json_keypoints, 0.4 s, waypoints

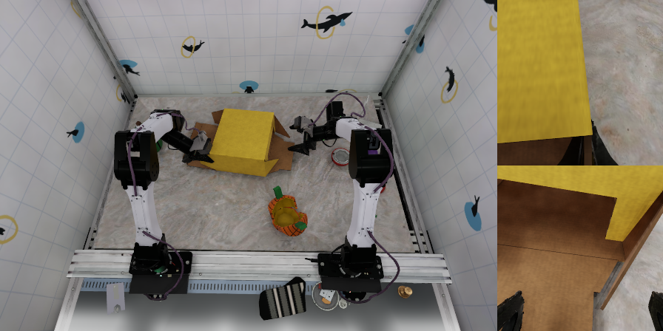R 467 -144 66, 16 86 -48, 99 -12 13, 91. L 359 166 79, -19 -74 -64, -97 25 0, 3. Camera -165 -14 946, 50 4 -87, 2 -100 -3
{"right": {"points": [448.0, -247.5, 122.9, 412.7, -137.3, 58.9, 522.3, -150.2, 72.9]}, "left": {"points": [382.3, 255.4, 155.3, 348.2, 169.0, 78.5, 370.1, 163.3, 78.5]}}

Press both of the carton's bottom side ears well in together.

{"right": {"points": [459.5, -246.9, 105.9, 393.3, -146.7, 50.1, 504.7, -136.8, 47.9]}, "left": {"points": [382.4, 254.9, 155.5, 349.6, 168.2, 78.7, 368.9, 163.2, 78.7]}}
